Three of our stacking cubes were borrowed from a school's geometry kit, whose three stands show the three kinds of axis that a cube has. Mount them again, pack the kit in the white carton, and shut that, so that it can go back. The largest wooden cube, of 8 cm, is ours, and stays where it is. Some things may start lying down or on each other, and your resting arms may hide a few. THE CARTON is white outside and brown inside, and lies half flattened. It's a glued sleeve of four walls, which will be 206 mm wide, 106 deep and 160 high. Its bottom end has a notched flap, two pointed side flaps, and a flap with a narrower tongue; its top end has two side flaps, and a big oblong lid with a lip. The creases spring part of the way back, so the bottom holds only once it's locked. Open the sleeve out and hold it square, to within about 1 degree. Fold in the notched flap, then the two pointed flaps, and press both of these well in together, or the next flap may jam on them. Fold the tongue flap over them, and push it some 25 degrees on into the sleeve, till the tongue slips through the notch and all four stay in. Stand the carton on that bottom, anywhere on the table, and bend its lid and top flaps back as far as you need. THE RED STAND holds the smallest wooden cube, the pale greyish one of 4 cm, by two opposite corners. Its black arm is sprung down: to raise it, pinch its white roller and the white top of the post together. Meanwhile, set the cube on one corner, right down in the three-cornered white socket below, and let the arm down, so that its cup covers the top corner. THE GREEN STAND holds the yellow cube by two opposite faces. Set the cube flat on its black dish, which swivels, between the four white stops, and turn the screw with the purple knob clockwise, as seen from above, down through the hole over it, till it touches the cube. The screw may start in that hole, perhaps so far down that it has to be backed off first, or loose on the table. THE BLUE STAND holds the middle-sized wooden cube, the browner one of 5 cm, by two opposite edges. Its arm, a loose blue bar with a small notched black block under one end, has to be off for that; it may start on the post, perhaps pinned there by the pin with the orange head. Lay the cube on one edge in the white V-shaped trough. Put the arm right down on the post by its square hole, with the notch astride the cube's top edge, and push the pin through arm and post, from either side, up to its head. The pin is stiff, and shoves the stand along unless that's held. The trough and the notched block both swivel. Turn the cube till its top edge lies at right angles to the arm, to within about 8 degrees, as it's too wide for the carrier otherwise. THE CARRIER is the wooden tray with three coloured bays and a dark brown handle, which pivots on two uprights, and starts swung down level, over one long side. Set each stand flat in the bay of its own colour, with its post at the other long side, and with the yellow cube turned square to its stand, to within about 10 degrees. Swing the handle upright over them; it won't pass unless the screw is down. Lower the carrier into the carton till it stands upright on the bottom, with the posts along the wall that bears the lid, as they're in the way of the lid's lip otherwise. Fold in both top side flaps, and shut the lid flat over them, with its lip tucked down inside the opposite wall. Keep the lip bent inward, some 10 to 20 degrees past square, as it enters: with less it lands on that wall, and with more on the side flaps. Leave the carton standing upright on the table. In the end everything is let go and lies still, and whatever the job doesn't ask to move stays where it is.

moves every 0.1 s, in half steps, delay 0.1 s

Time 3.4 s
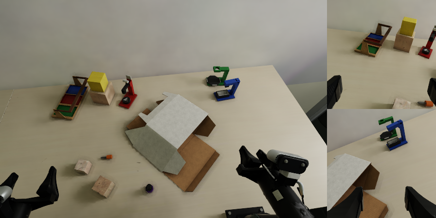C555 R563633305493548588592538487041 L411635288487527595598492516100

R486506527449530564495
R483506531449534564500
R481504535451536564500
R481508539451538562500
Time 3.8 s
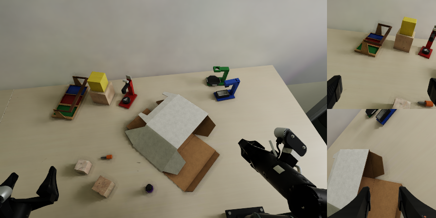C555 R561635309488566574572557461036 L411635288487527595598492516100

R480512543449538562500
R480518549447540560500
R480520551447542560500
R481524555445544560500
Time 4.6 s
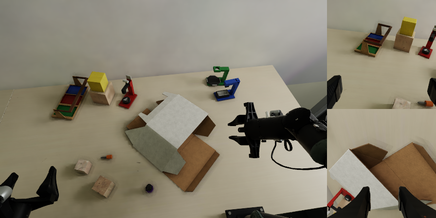C555 R556645327461585535495537407036 L411635288487527595598492516100

R483542559443546558500
R485548559441546557500
R487550559441546557500
R491556559441546557500
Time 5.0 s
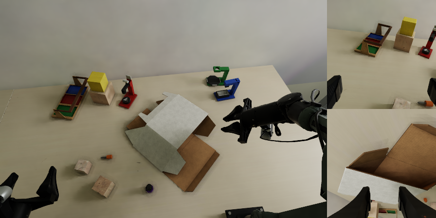C555 R554654337443579521464499407036 L411635288487527595598492516100

R493558560443546558500
R497562558443546556500
R498566554441546555500
R497540536461532539500
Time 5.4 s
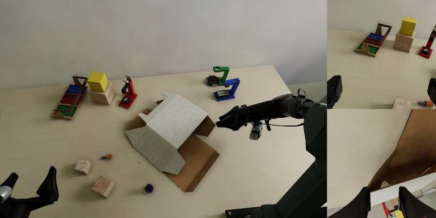C555 R553666347426566515447458427036 L411635288487527595598492516100

R495514516480516522500
R496494506493504511500
R496490502497500508500
R496490500498500506500
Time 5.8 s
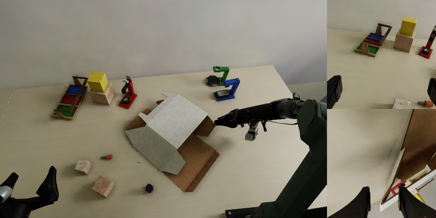C555 R554669349423562516445448435036 L411635288487527595598492516100

R494492500498500506500
R496494500
R498496500
hold
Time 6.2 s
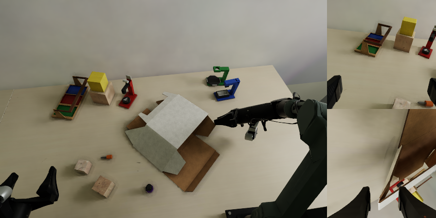C555 R553668349421560515446446435036 L411635288487527595598492516100

hold
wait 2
R484512503
R465524505
R455534506
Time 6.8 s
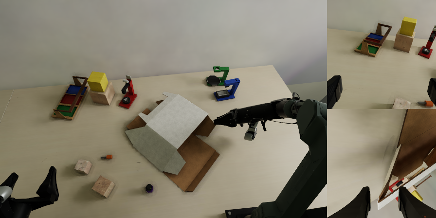C555 R552668349421559515447445436036 L411635288487527595598492516100

R453538506502500500500
R466532503
R482520501
R494512498
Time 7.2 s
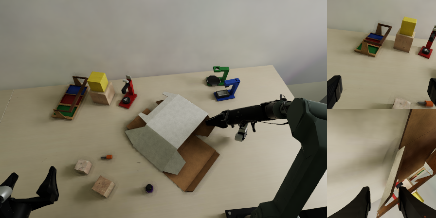C555 R545673350420558515448445435036 L411635288487527595598492516100

R497508494500500496474
R495506490500500496474
R495504490500500496477
R497504494500500496488
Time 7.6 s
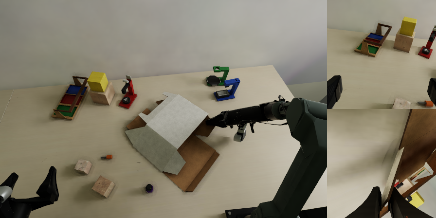C555 R544672350419557516448443437010 L411635288487527595598492516100

R500512496503498492494
R510524503505500486500
R510524503505500486500
R510524503505500486500
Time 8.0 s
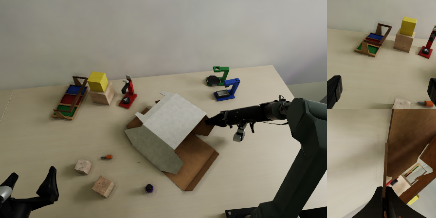C555 R543670349417554514450440437003 L411635288487527595598492516100

R504516496505500486497
R497508490505500486497
R493500483505500486497
R490496479505498488497
R491500481503498490497
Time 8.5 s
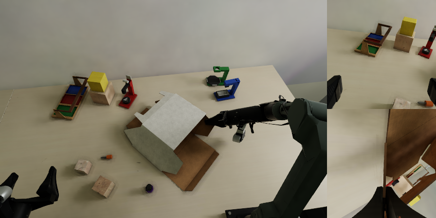C555 R542669348419556516448442437003 L411635288487527595598492516100

R497504488503498492498
R500506494503498492498
R500506494503498492498
R500506496504498494498
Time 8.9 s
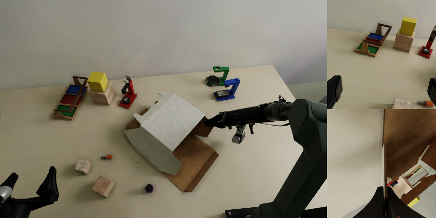C555 R541668347419557516447443437002 L411635288487527595598492516100

R500508496504496494498
R500508496502496494498
R500506496
R502506496
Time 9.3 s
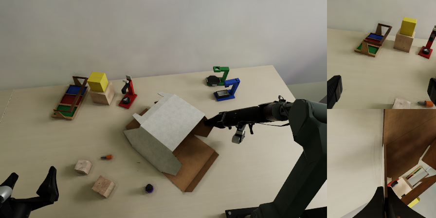C555 R541668347420558516447444437002 L411635288487527595598492516100

R502506496
R502506496
R502506498
R502506498
R502506498
R502506498
R502504498
R502504498
R502504498
R502504498
R498500494506498495498 L503480512498504506460
R495498492513496489498 L506460525497508510460
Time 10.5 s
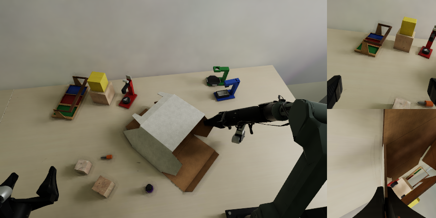C555 R541668346420558516447445436002 L411635288487528595598492516093

R493498491517496485498 L513438539499514514460
R491498491517496483498 L520426550503518516460
R491498493517498483498 L529430559505522518460
R491500493519498484498 L535436565505524518465
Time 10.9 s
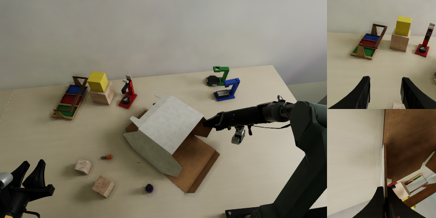C555 R539667345425563519445458428002 L414627295493531595600499508021

R491500493519498486498 L546442570505526516480
R491502493519498486498 L554448575503528514500
R491502493519498486498 L564452575505530514500
R491504493519500484498 L572454576507532513500
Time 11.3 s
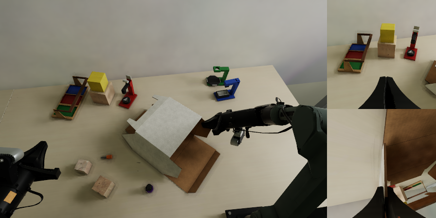C555 R538666343429567524445470422002 L420622304503532595600505495000

R493504493519500484498 L584468575505536512500
R493504493519500486498 L592480574503538510500
R493506493519500486498 L601496570499542508500
R495506494519500486498 L609506567498544504500
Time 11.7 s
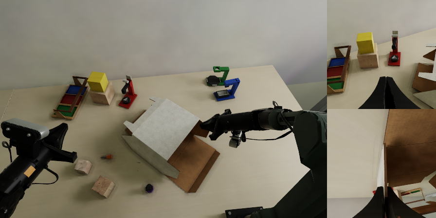C555 R536666341435570530447487416002 L434619318520535592596513474000

R495508494517502485498 L622518558494546502500
R495508494517502487498 L628528551492548499500
R498508498511504491498 L631540541492548499500
R502508500504506496498 L634550531488548497500
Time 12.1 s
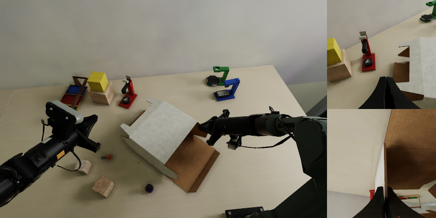C555 R534665339439570536449500414002 L453627327541542581585513450000

R506508504500508500498 L637562517486550497500
R506508504498508500498 L638570507484550495500
R506510502498508500498 L637582489480550494500
R506510502498508500498 L636588477478550496500
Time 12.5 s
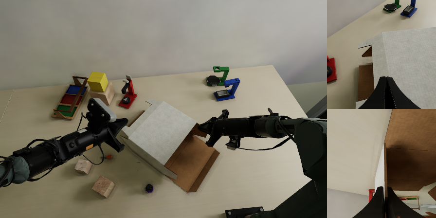C555 R534665339439570537450502414002 L474641329561550562568506427000

R506508504496508500498 L592556479486534497500
R508508505496508500498 L551522488494520496500
R508508505496510502498 L522498498500508496500
R508508505496510502498 L514490501
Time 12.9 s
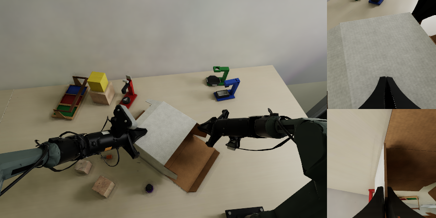C555 R534665339439570537450502414002 L484649327569554549558500418000

R508508505496508502498 L510492501
R508508505496508502498 L510492499
R506508504496510502498 L508494499
R506508504496510502498 L506496498
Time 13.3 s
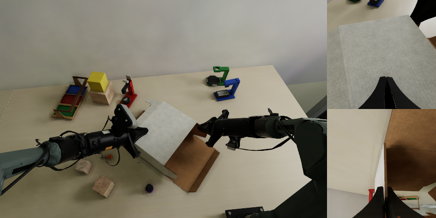C555 R534665339439570537450502414002 L485648327570552549557500418000

R508508505496508502498 L504498498
R508508505496508500498
R508508505496510502498
R508508505496510502498
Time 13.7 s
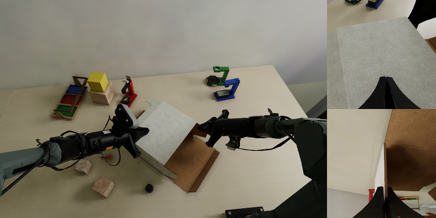C555 R534665339439570537450502414002 L485648327570552548556500417000

R508508505496508502498
R508508505496508502498 L518510524500502500500
R508508505496510502498 L534518545500506500500
R506508504496508502498 L538520547500506500500
R508508505496508502498 L529526536500506500500
R508508505496510502498 L522532526
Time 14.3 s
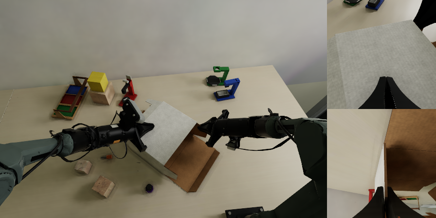C555 R534665339439570537450502414002 L491651334572552546554500416000

R506506504496508502498 L513536515
R504506502498506502498 L505536508
R504506504498506502498 L502524504
R504504502 L498520502
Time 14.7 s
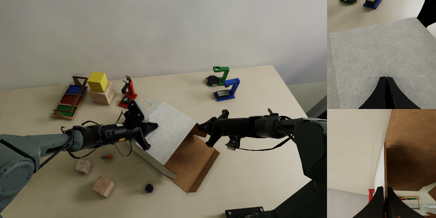C555 R534665339439570537450502413002 L493655336574550545553499415000

R502504502498504500498 L494520500
R502504502498504500514 L492520497
R502504502498504502514 L492520497
R502502502498504504509 L492518497
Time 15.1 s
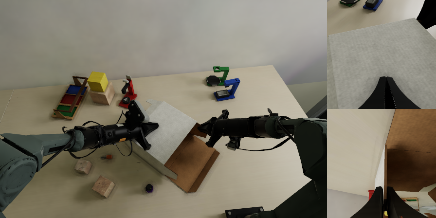C555 R536667339442573537451505413014 L493655336574550546553500415000

R494490503499506510500 L492518497
R492486505499506510500 L492516497
R492488505499504508500 L492516497
R489492507494506500500 L492516497
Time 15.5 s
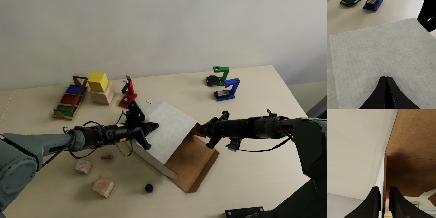C555 R535667338441572536450503413014 L493655336574550546553500415000

R489498509489508489500 L492514497
R489502513486510479500 L494514498
R495504516484510473500 L494512498
R497504518486510471500 L496510498
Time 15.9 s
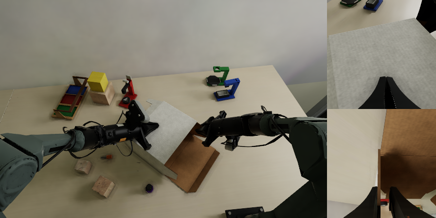C555 R533668339448579532446498416014 L493655336574550546553500415000

R499504518486510471500 L496510498
R498502520488510471500 L496510498
R496502522488510471500 L496510498
R501502518494508479500 L496510498
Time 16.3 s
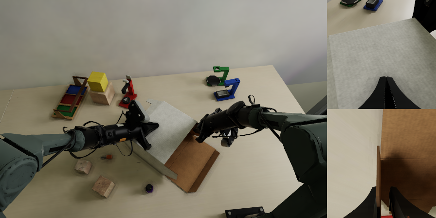C555 R531669340462589525443498418014 L493655336574550546553500415000

R503500514499506488500 L496510498
R503498512502502494500 L496510498
R499498512 L496510498
R499496512504500498485 L496510498
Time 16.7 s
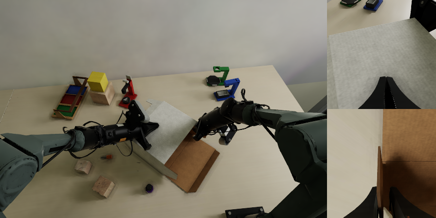C555 R532670340466591524441499419014 L493655336574550546553500415000

R499496512504500498485 L496510498
R499496510 L496510498
R499498508 L496510498
R500498506 L496510498
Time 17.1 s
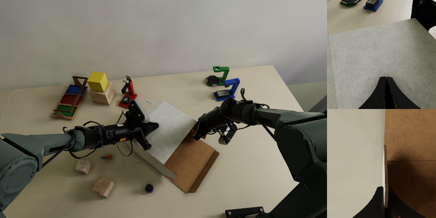C555 R532670341467591524440499420002 L493655336574550546553500415000

R500498506 L496510498
R500498506 L496510498
R500498504 L496510496
R500498504 L496510496
L496510496
L496510496
L496510496
L496510496
L496510496
L496510496
R500498502502500500514 L496510496
R500498502502500500512 L496510496
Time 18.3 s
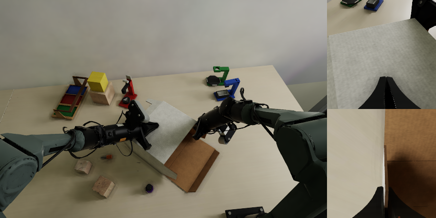C555 R531670341467591524441500419006 L493655336574550546553500415000

R500498500500500500507 L496510496
R500502494 L496510496
R500502494 L496510496
R501502492 L496510496
R495502494503502510500 L496510496
R490504497509500519500 L496510496
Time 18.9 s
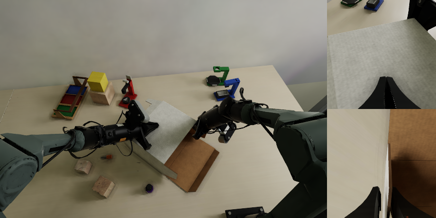C555 R531669342467591526442502419013 L493655336574550546553500415000

R488506497514498523500 L496510496
R488506499516500525500 L498510496
R494506500511502517500 L498510496
R498506498505502508500 L498510496
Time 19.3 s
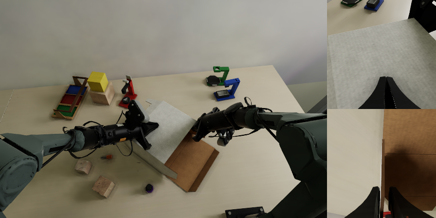C555 R529670342456584532443501418013 L493655336574550546553500415000

R502506498500502502486 L498510496
R502508496498502500486 L498510496
R501508492 L498510496
R499508492 L498510496
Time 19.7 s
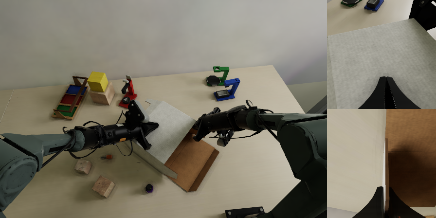C555 R529669343455582535441502419003 L493655336574549546553500415000

R499508492 L496510496
R499506492 L496510496
R499506492 L498510496
R499508492 L498510496
R499506492 L498510496
R499506492 L496510496
R499508492 L496510496
R499508492 L498510496
R499506492 L496510496
R499506492 L498510496
R499506492 L498510496
R499508492 L483484491
R499508492 L469458485
R501506492 L469450485
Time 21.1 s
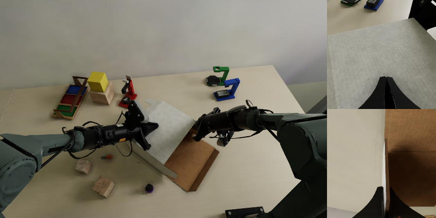C555 R529669343454582534442502419002 L491655334573552545553499415000

R502506494 L460432495502506496500
R502506494 L454414504507510489500
R502506494 L465412509509510487500
R502504504498490500498 L465408511514520481500
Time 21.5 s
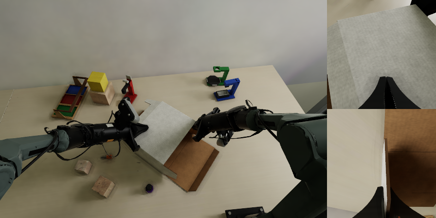C555 R529669343454582534442502419002 L481652334571557543552499415000

R501502514498480500498 L459408517514528477500
R499502516498478500498 L464410517516528477500
R498500524500472498498 L485424513513520483500
R498498530500468498498 L503442506511512487500
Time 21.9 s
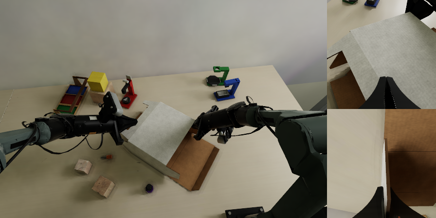C555 R528669344451582530448500414002 L474647336577551537544498410000

R499498534502462496498 L512448503509508489500
R499496534502460496498 L512448505509506489500
R499496532502460496498 L497474510511512487500
R498498530502462496498 L485496513511516485500
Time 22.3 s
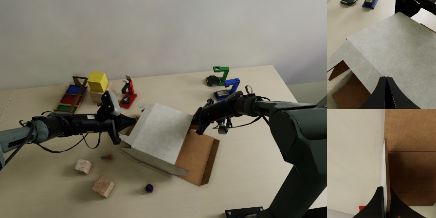C555 R527669349446582520465500406002 L473646335579550535542497409000

R500498522502472498498 L481506512511516487500
R501496518504474498498 L479510512511514489500
R501496518504476496498 L481506512513512491500
R501496518504478496498 L483504513513512491500
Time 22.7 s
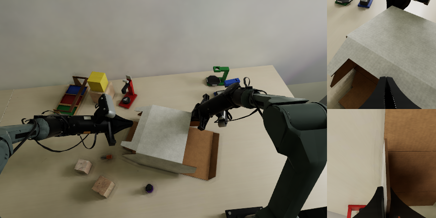C555 R525669352444582510481499402002 L469653336583546530536496407000

R501496518504480496498 L485500513511512491500
R503496516506484498498 L491492511511510491500
R501496518506480498498 L497480508511508493500
R498496520506476497498 L502472506510506495500
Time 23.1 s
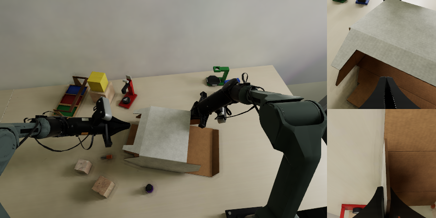C555 R525669353443582506488499401002 L467657337585545528533496406000

R498496522506472497498 L503470508510504495500
R498496522506472497498 L503470508508504495500
R496496522506472497498 L503468508508504495500
R494496520506472497498 L503470508508502495500
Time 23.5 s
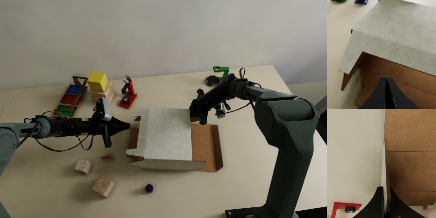C555 R524669356443582498501499400002 L467657337585544527532497405000

R497496516506478498498 L502474506506502495500
R501496512506484498498 L502480504506502497500
R503496508506490498498 L500484504
R503496508506492498498 L500492502
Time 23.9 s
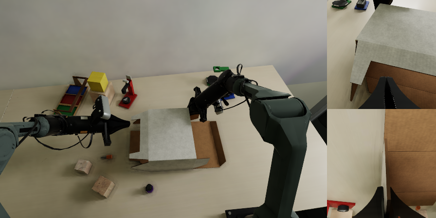C555 R523669357443582495508499400002 L467654338587542527531498405000

R503496508506494498498
R505496508506494497498
R505496508506496497498
R503496506
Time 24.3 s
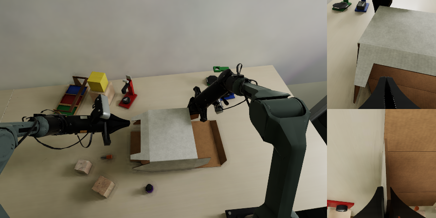C555 R523669357443582494510500400002 L467654338587541527530499405000

R502498504
R502498504
R502498504
R502498504
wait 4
L514510525
L528522548500502500500
L526526546
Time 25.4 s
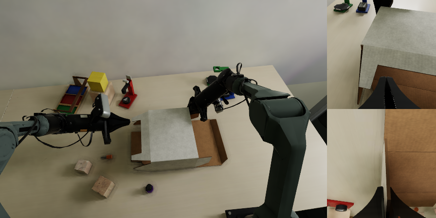C555 R523669358444583495511501401002 L467653341587541528530501405000

L533548537496502502500
L536566531
L548578524
L557580517
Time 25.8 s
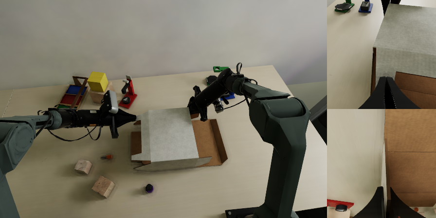C555 R523669358444583495511501401002 L473661348588540527529501404000

L546562508
L558548505
L572538504498500502500
L566532501
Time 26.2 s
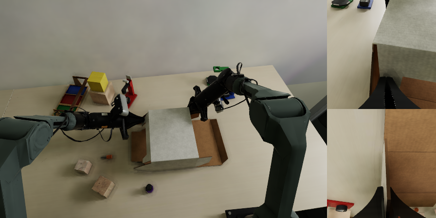C555 R524669358444583495511501401002 L481667350588540527530501404000

R496500498 L544524498
R490500497 L525520492
R490500497 L489520485496502506500
R492500497 L457522480495502508500
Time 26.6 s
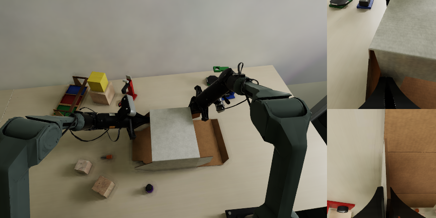C555 R524669358445583495511501401002 L485669351587540528530501405000

R492500495 L446524477495502510500
L430522476495504510500
L430516476497504508500
R504500500 L436514475498504506500
